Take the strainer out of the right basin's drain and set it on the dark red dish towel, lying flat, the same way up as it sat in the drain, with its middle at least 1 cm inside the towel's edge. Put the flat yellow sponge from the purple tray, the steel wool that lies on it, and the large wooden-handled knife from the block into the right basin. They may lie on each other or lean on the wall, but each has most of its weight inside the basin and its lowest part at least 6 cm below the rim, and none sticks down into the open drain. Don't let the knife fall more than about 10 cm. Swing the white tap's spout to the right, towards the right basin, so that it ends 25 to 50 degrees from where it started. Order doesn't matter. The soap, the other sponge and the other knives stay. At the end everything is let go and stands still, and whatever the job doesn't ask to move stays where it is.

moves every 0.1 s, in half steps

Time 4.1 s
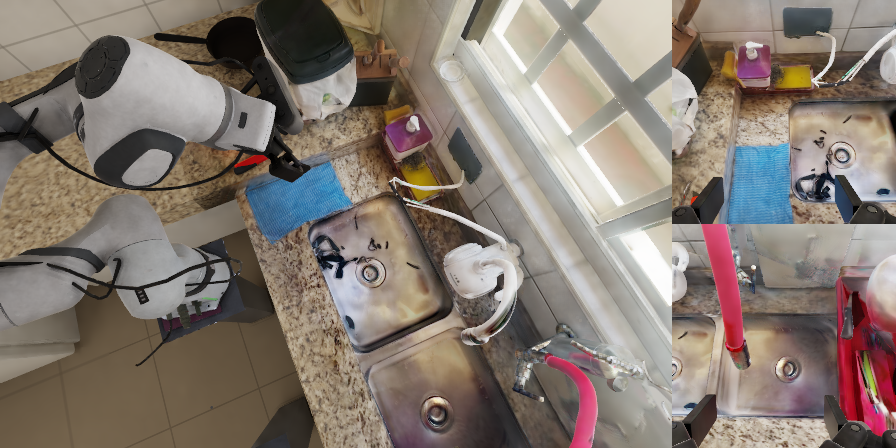C572 R548651183545587521539502408088e403606138 L484647338548585521539501408088e351608262

L519502475501508498492
L536504452500514496492
L544504444500516496494
L556504430499520493490
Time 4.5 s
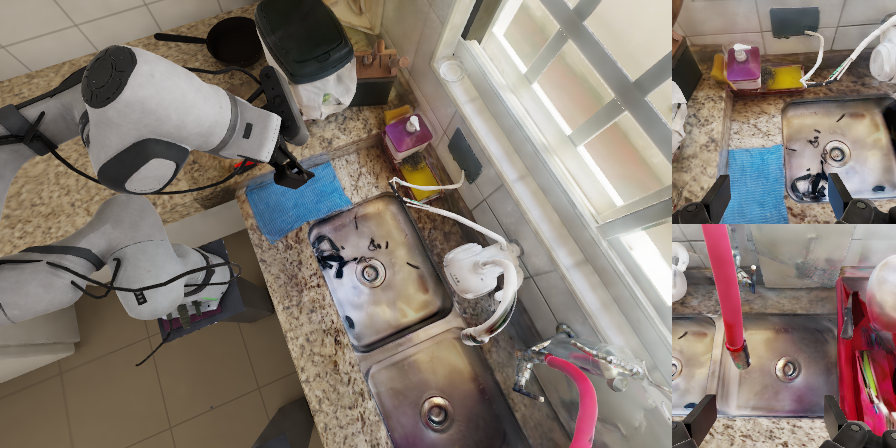C572 R548651183545587521539502408088e403606138 L487648334548585519535501406080e350608264

L563504424499522493490
L568506417499524491492
L557506434499520493500
L557506434499520493490
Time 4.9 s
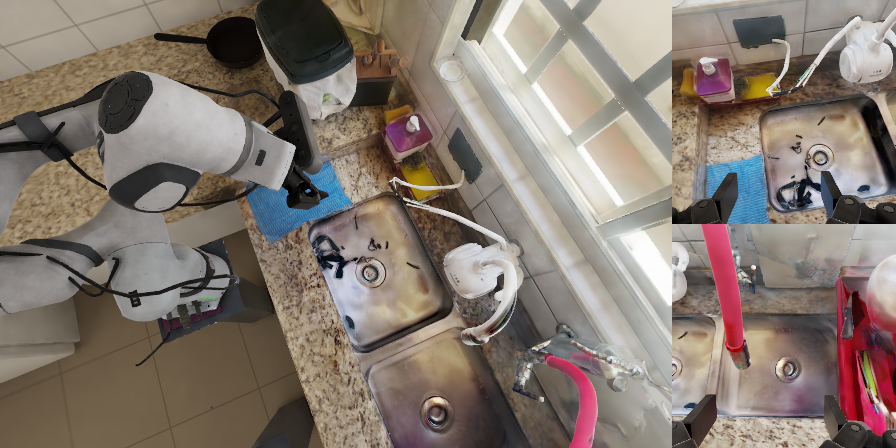C572 R548651183545587521539502408088e403606138 L495649322553584514524501403069e349606270

L560506431497522492490
L567506424497524492492
L556506436498520495500
L557506434498522495490
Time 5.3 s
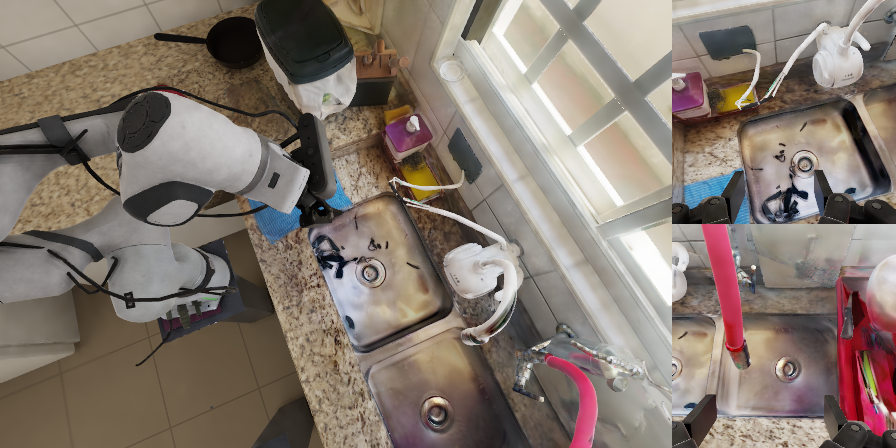C572 R548651183545587521539502408088e403606138 L501649314556583509516500401059e350604275

L561504430499522493490
L568502422499524493492
L557502434499520493500
L559502433498522495491
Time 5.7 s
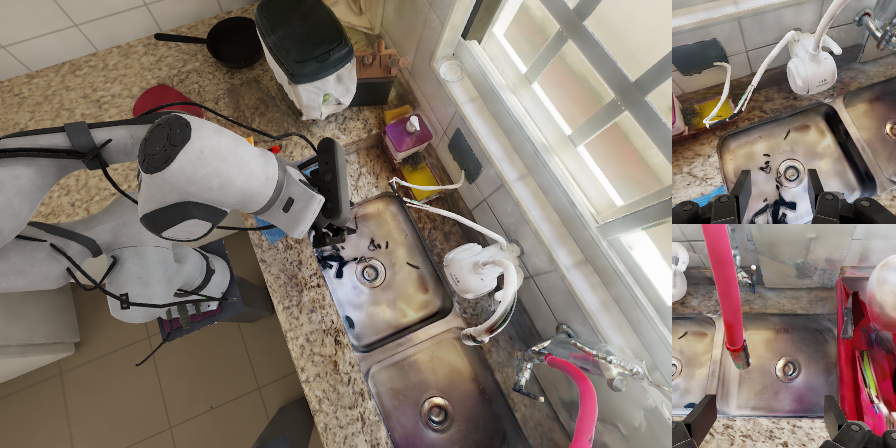C572 R548651183545587521539502408088e403606138 L509651303559581502505500400049e353599281

L562500430499524493491
L571498421499526493492
L559496433498520495500
L562496432498520495490
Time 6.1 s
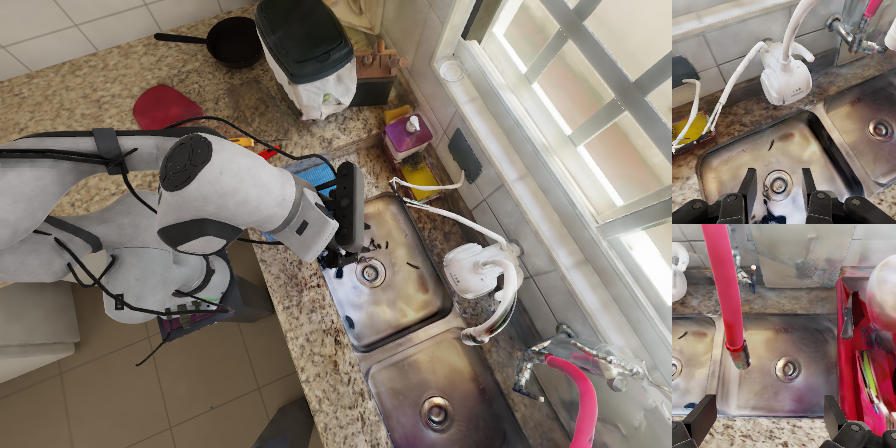C572 R548651183545587521539502408088e403606138 L516652294561580496494500400040e358594286

L567496430498522495490
L573496420499524493491
L561498434498520495500
L564498431498522495490
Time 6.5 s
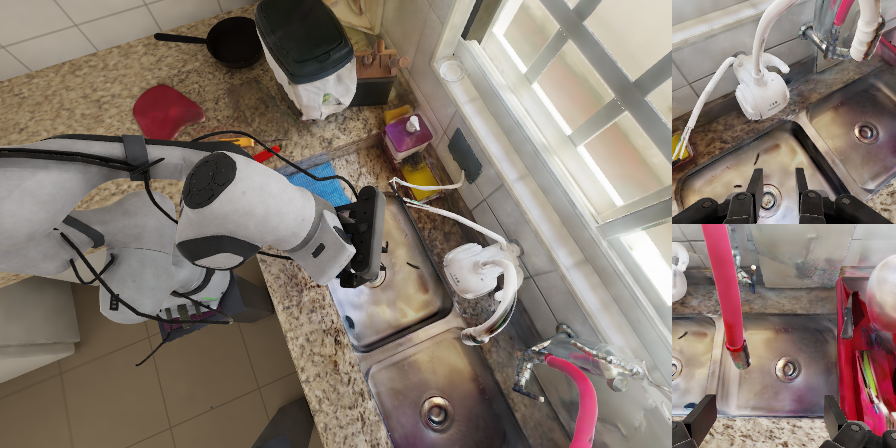C572 R548651183545587521539502408088e403606138 L523653284562578490484500401030e366590290

L568498428498522495490
L573496420497524492489
L562496437498520495500
L565498435498520495490
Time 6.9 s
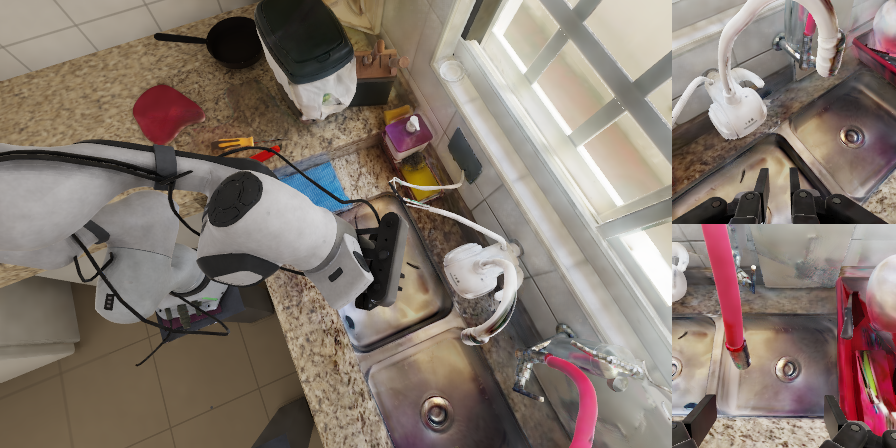C572 R548651183545587521539502408088e403606138 L530654274562577484474500403020e375585293

L570498433498522495490
L576498425496524494490
L566498438498518495500
L573498441497512497500
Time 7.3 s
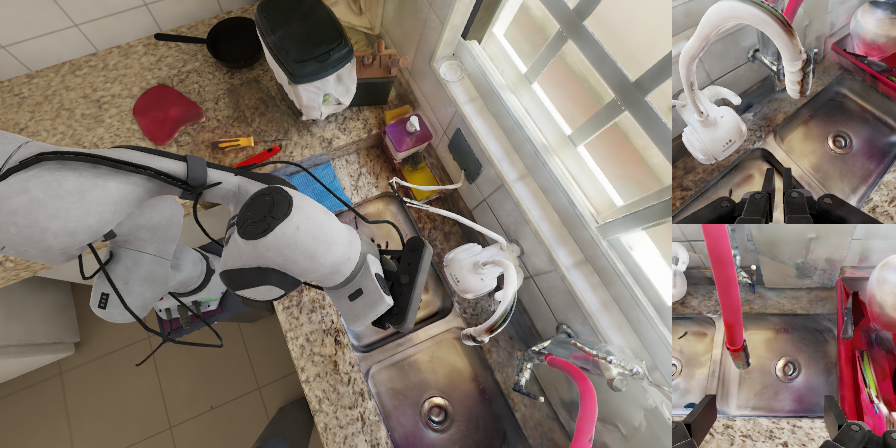C572 R548651183545587521539502408088e403606138 L537655265562576477465500406010e385582295

L581496442497510497500
L581492444497508497500
L589492445499502497500
L593494445499498497500
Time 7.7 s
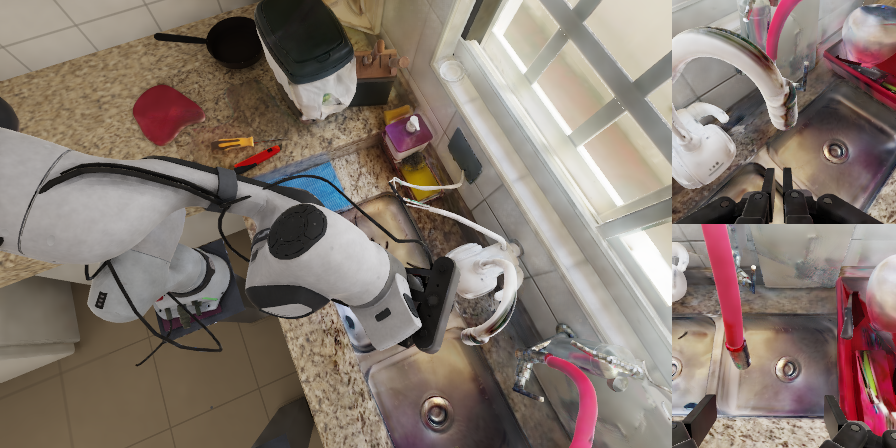C572 R548651183545587521539502408088e403606138 L546655258561575475462500407010e395579293

L594494447499490497500
L594494447499484497500
L593494456499478497500
L594494460499476497500
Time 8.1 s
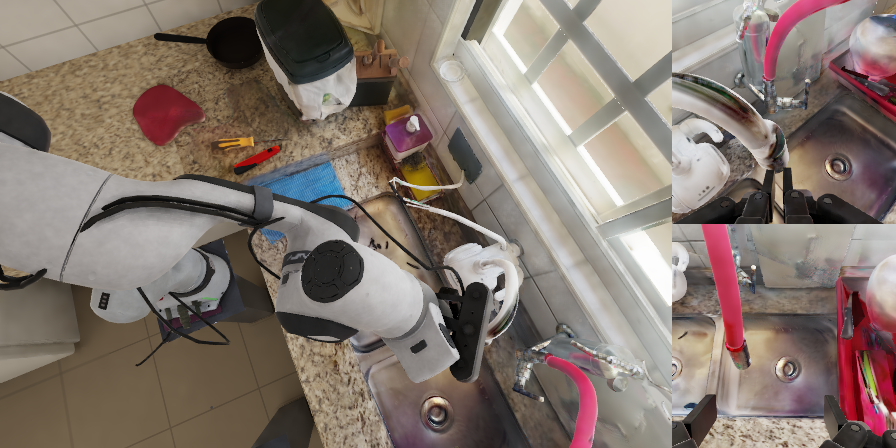C572 R548651183545587521539502408088e403606138 L557655250563575480468501405010e407579288

L595492467496474499500
L596492470496474499500
L594490475496476499500
L586492479496478499500
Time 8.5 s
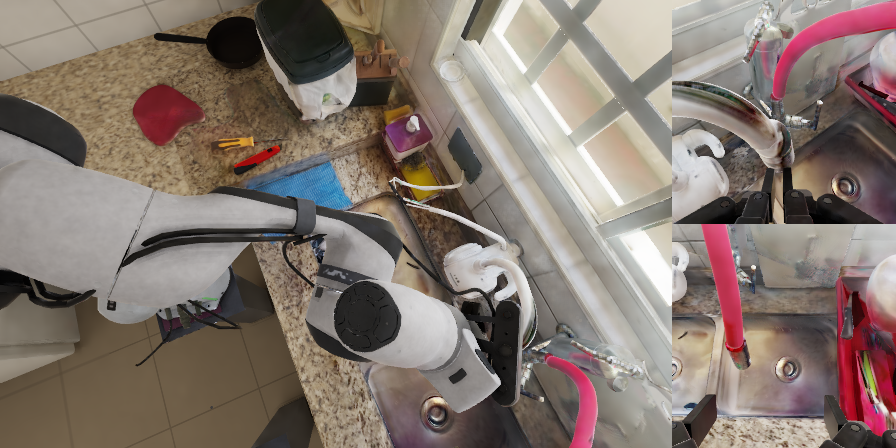C572 R548651183545587521539502408088e403606138 L568655246565575487479502402010e417579285

L576492483496480499500
L554494489496484500500
L546492493497486501500
L539492494497488501500
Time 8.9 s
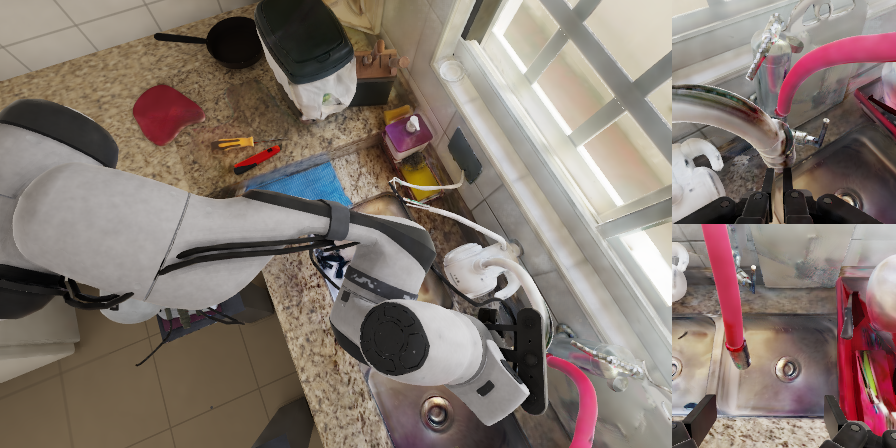C572 R548651183545587521539502408088e403606138 L574655245566574490485501401010e424580284

L536490495500490500500
L535492494500490500500
L533492494499490502500
L533492494499490502500
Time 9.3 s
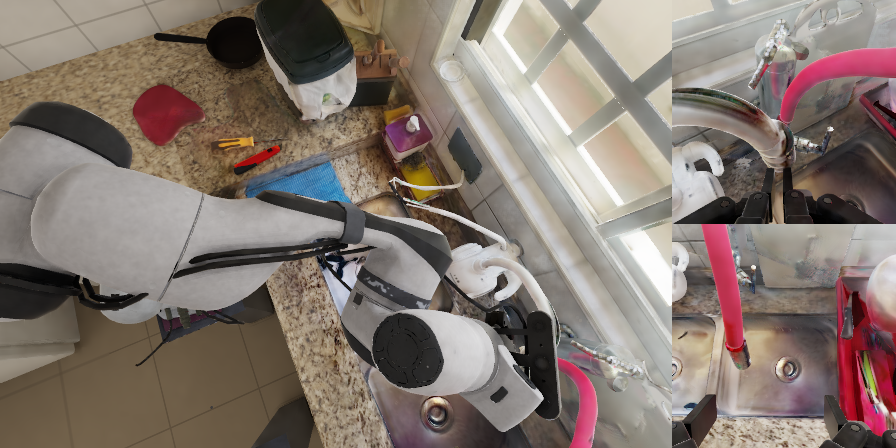C572 R548651183545587521539502408088e403606138 L577655244567574493488501401010e427581284

L533492494497490501500
L527492496498492499500
L521492496500494500500
L514494497
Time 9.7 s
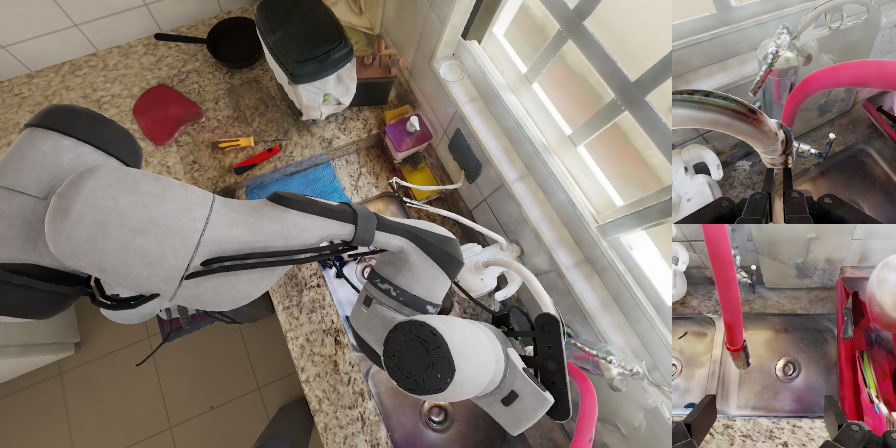C572 R548651183545587521539502408088e403606138 L580655244567574494491500400010e430582284

L512492498
L510492497
L510492497
L508494497
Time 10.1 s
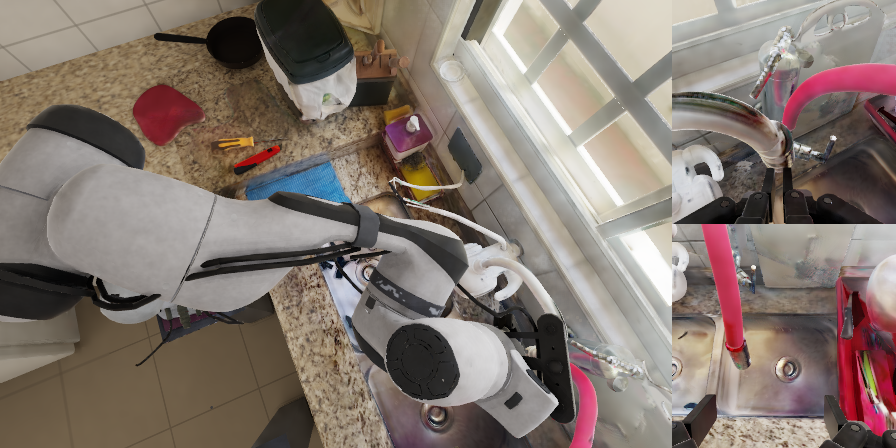C572 R548651183545587521539502408088e403606138 L581654244567574495492501400010e430582284

L507496499
L504498500
hold
hold
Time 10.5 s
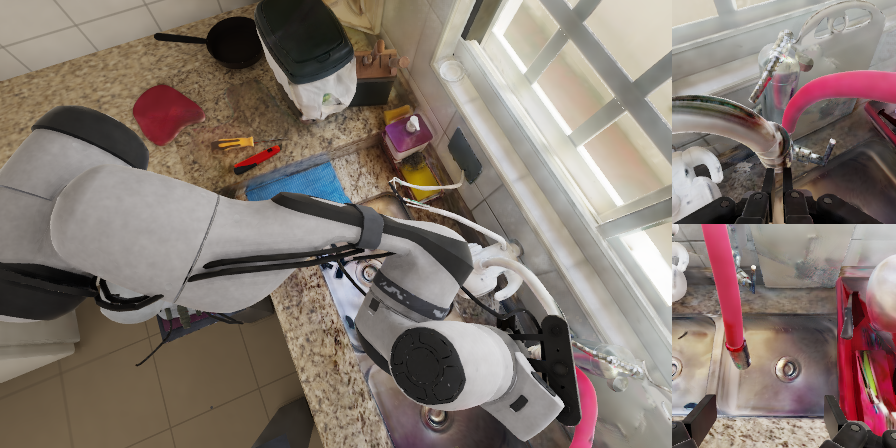C572 R548651183545587521539502408088e403606138 L582654243567574495493500400010e431582284

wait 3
L470502511
L443504524
L431506528
L414504543498496499500
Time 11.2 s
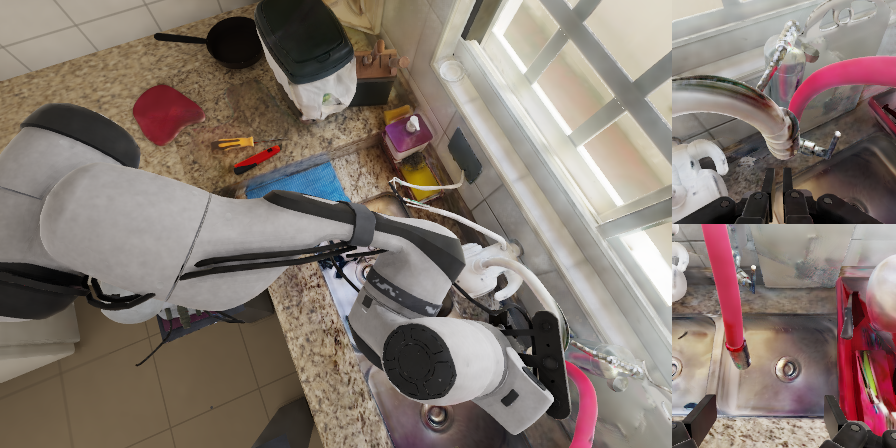C572 R548651183545587521539502408088e403606138 L579655245566575497494501400010e429582284

L405502554495494496500
L399502565493490495500
L415502556493492495500
L426502567491484494507
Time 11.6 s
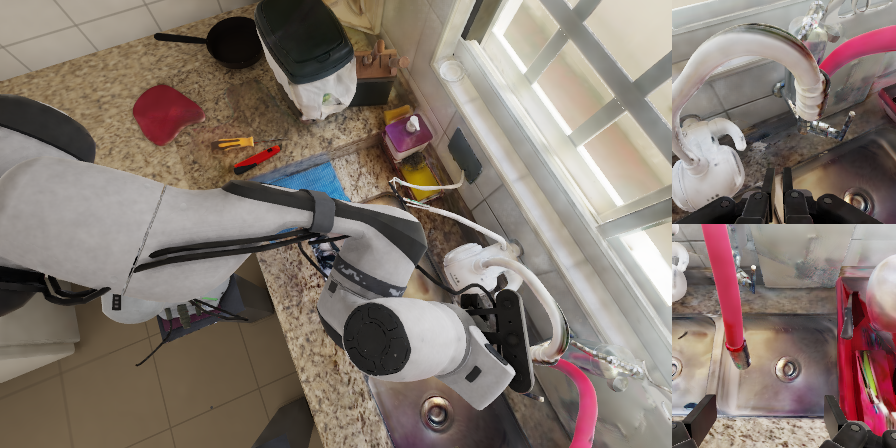C572 R548651183545587521539502408088e403606138 L569656253566575499498501400010e418579285

L435502577488478493507
L441504588486472492505
L452502571488478493500
L451502573490476494506
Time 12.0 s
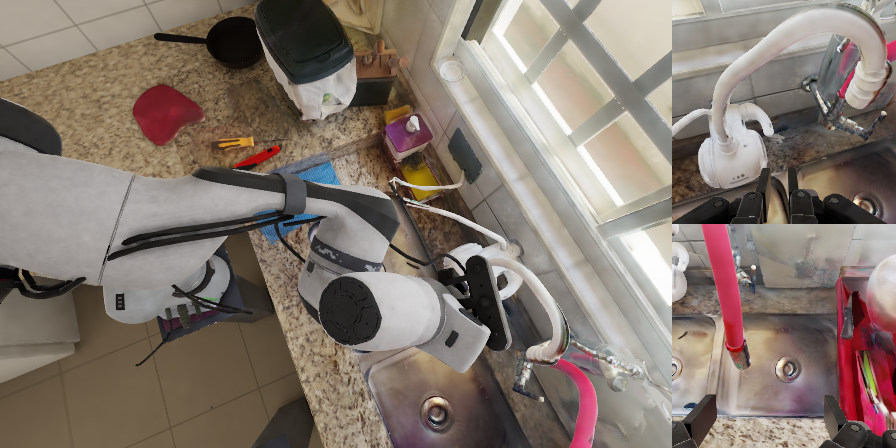C572 R548651183545587521539502408088e403606138 L563657265567574504511496401017e411579285

L452502576489474491506
L450502588489470491506
L456502566490478492500
L455502568490478492506
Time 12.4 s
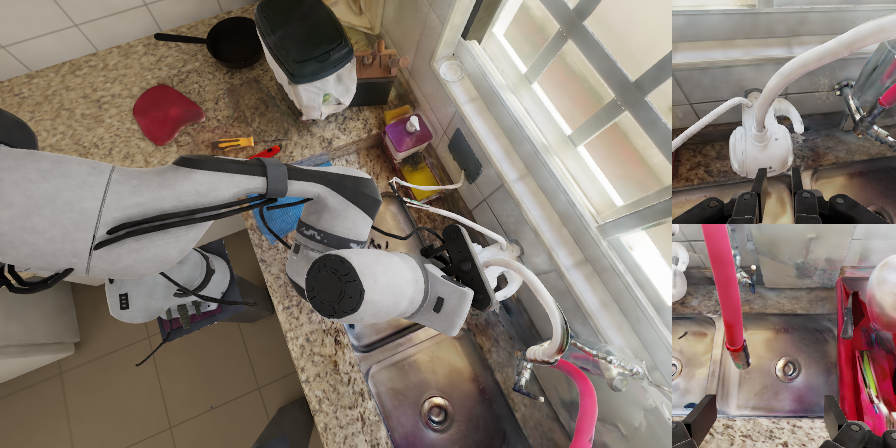C572 R548651183545587521539502408088e403606138 L559658276567574511525491404023e406579284

L455502570489474491506
L452504582489470491505
L458502563490478492500
L457502565491478490505
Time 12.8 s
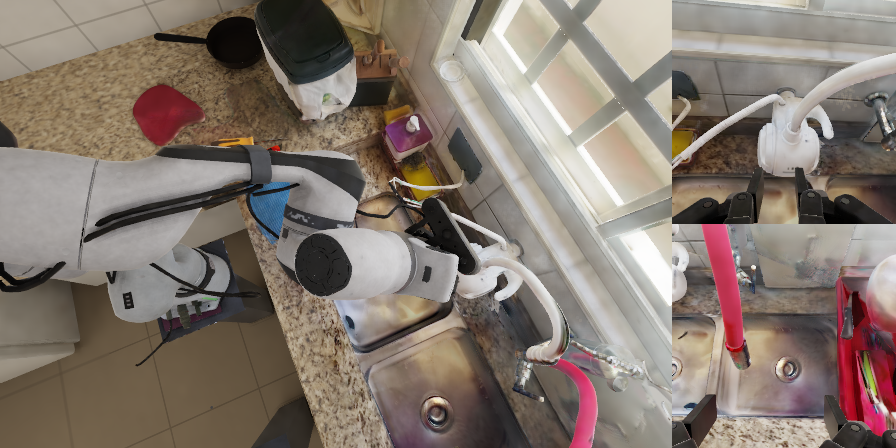C572 R548651183545587521539502408088e403606138 L555659288566574517538487408029e402579283

L455502568491474490506
L453504580489470491505
L458502561490478492500
L458502563490478492506
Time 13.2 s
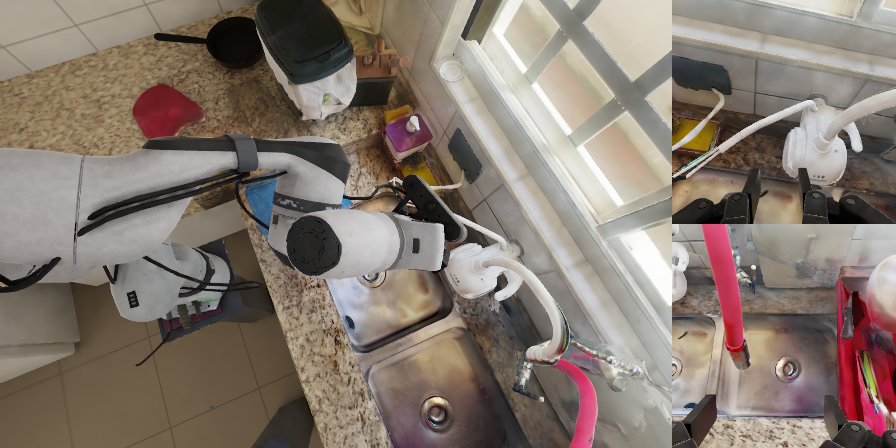C572 R548651183545587521539502408088e403606138 L551660299564573523550483415034e399579281

L457502569490474492506
L453502580489470491506
L459502563491478490500
L461506564490476492506
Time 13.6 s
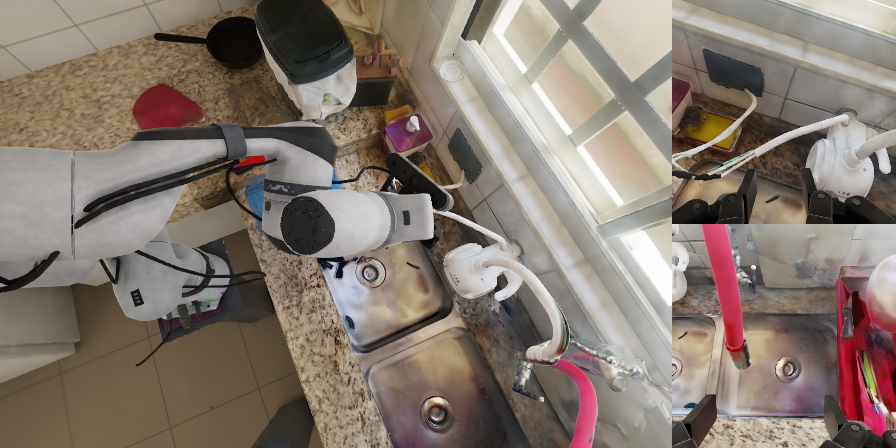C572 R548651183545587521539502408088e403606138 L547660310562573528561479423041e398580280

L462510567490474492506
L462514579488470493505
L468510558491478494500
L472518558491476496507
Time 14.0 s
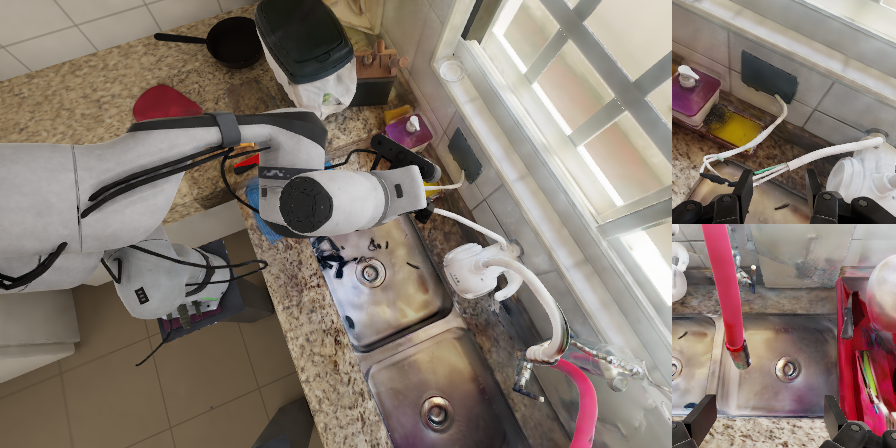C572 R548651183545587521539502408088e403606138 L544662321558574534570475433047e398580279

L478526560488474497507
L479534574487470499506
L488548579486468503509
L497556578487468506509
